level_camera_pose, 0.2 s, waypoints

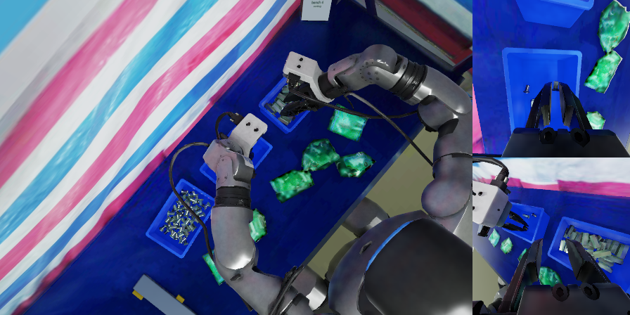R 106 784 226, -65 74 -16, 29 44 85, 35. L 25 840 129, 33 93 16, 77 -16 -61, 10. Camera 890, 0 99 14, 100 0 0
R527696306435574484529544585035 L506710282533593516577484439010

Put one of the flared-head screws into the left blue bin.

R527696306435574484529544585036 L507706282534593516577482439000
